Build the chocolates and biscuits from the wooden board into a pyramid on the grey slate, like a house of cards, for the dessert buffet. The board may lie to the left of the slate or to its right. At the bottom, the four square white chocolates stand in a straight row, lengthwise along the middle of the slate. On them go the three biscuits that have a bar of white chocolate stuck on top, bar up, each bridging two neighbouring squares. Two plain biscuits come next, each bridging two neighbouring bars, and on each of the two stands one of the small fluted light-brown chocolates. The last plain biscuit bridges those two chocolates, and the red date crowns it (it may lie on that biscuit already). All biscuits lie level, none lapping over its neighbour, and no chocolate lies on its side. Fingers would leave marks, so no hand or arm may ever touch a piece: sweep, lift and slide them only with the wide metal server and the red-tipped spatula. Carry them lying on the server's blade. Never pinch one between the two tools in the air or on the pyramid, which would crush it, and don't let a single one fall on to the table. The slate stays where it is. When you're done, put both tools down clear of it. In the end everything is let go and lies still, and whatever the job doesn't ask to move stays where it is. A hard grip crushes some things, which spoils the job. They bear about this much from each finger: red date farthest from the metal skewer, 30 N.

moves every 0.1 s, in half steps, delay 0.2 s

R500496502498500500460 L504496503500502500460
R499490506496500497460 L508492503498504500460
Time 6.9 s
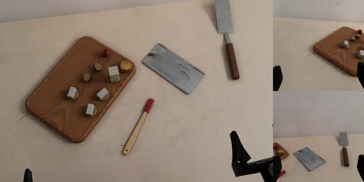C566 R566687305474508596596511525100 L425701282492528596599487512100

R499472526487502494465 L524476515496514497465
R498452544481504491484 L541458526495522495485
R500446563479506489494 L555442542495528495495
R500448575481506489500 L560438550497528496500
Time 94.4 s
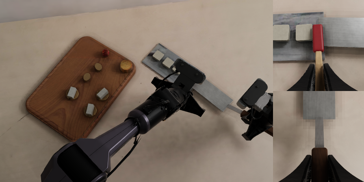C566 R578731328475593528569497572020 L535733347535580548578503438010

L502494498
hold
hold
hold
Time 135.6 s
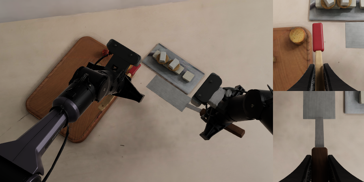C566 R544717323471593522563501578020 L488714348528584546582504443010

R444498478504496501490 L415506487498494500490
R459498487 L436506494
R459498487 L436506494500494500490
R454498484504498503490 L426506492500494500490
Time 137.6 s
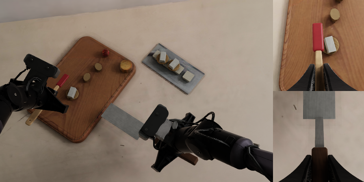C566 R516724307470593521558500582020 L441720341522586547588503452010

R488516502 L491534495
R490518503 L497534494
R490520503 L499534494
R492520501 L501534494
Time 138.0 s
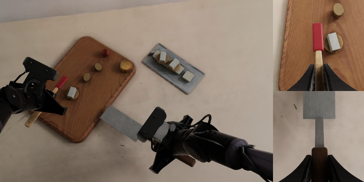C566 R515727307470593521558500581020 L440724341522585547588503452010

R492518501 L501532494
R492512501 L501528492
R490508501 L501524492
R490506501 L499522492
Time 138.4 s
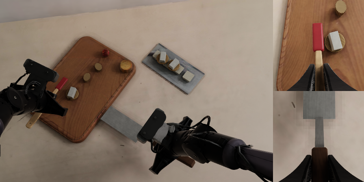C566 R515729307470593521558500581020 L440726341522585547588503453010

R490504501 L499520492
R492504501 L499520492
R492504501 L499520492
R492504501 L499516494
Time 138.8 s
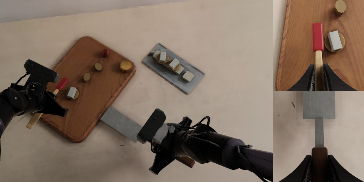C566 R515729307470593521558500581020 L440727341522585547588503453010

R496502499 L500510498
hold
hold
hold
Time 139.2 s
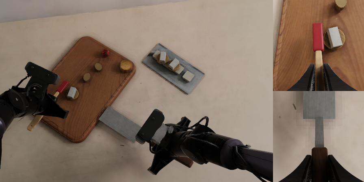C566 R514730307469593522558500582020 L440729340522586546589502454010

hold
L500502500
L500506500
L498514500
L498520500
L498524498
L498526498
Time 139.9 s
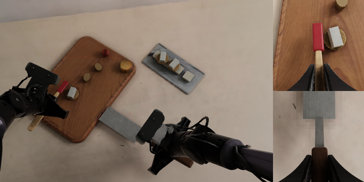C566 R514730307469593522557500582020 L440730340522586546589502454010

L498520500
L498516500
L498508500
L498504500
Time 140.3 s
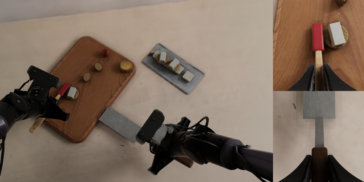C566 R514730307469593522557500582020 L440734340522586546589502454010

hold
hold
hold
hold
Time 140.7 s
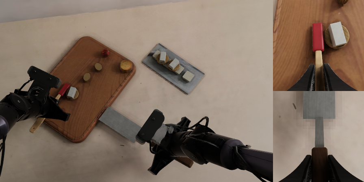C566 R514730307469593522557500582020 L440734341522586546589503454010

L500496498500500502490
L502490498502500502490
L511490493
L518492488502504500490
L531492480502508500490
L540494475502510500490
L546494472502514500490
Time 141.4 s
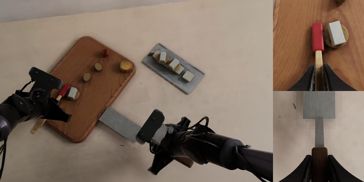C566 R514730307469593522557500582020 L441734339521586546588503453010

L546492472502514498490
L546492470500514498490
L548492470502514498490
L546490474502514500490
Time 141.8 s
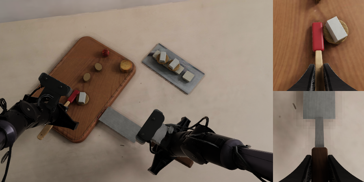C566 R514730307469593522557500582020 L448735334525586544585503447010

L541490477502514500490
L528490486502508498490
L517490492502506498490
L513490496
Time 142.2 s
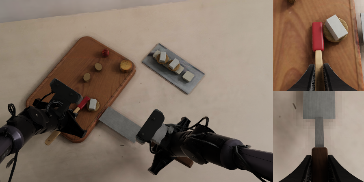C566 R514730307469593522557500582020 L455735330528586542581503442010

L506488499
R500498500 L500486502
R500494502 L495480505504500501490
R500492502 L495474505
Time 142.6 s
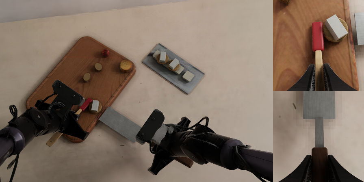C566 R514730307469593522557500582020 L455735330528586542581502441010

R500492500 L495474505
R498490500 L497472506
R498488500 L499470506
R500488502 L501466506
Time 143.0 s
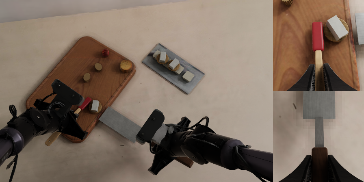C566 R514729307469593522557500582020 L455733330527586543580504441010

R498488502 L501472506
R497490504 L499478508
R496490503 L499482508
R496492503 L501482506
